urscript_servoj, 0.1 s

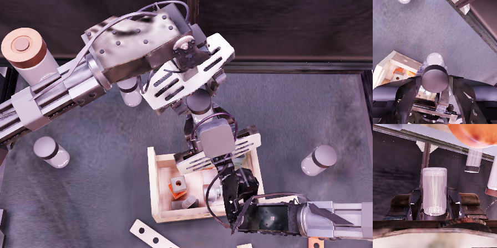R joints -7 23 21 82 -64 -55, 258 -21 149, 93 29 -21, -33 93 -14, 36. L joints 28 33 -41 1 89 -100, 257 -15 195, 8 -13 -99, 59 -79 15, 43. Camera -6 5 752, 36 0 -93, 0 -100 0
servoj([-0.1213, 0.3988, 0.3673, 1.4275, -1.1131, -0.9560]) # right
rq_move(83) # right
servoj([0.4967, 0.5788, -0.7071, 0.0220, 1.5503, -1.7466]) # left
rq_move(47) # left

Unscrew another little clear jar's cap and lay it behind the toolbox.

servoj([-0.1181, 0.3985, 0.3681, 1.4247, -1.1104, -0.9573]) # right
rq_move(255) # right
servoj([0.4885, 0.5461, -0.6522, 0.0251, 1.5225, -2.1414]) # left
rq_move(255) # left
